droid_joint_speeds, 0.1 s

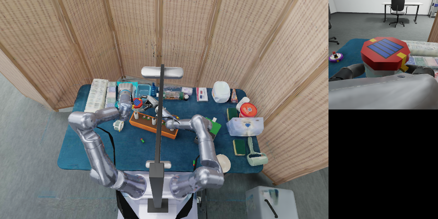R joints 91 -93 14 -67 -18 34 18, 516 139 215, -15 96 -25, 99 16 0, 69, tips -15 87 132, -23 147 134, -28 82 85, -45 82 78, -63 85 72. L joints -109 -37 2 -103 -64 45 77, 496 177 339, 5 -26 -96, 98 18 0, 91, tips -1 71 141, 10 154 148, 16 84 79, 34 89 74, 51 88 66. Camera -188 -7 1331, 52 -1 -85, 2 -100 3

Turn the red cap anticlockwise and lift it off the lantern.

[-0.02, -0.05, 0.07, 0.10, -0.32, -0.15, 0.11, 0.78, 0.000, 0.000, 0.000, 0.000, 0.000, 0.000, 0.000, 0.000, 0.000, 0.000, 0.000, 0.000, 0.000, 0.000, 0.000, 0.00, 0.00, 0.00, 0.00, 0.00, 0.00, 0.00, 0.06, 0.000, 0.000, 0.000, 0.000, 0.000, 0.000, 0.000, 0.000, 0.000, 0.000, 0.000, 0.000, 0.000, 0.000, 0.000]
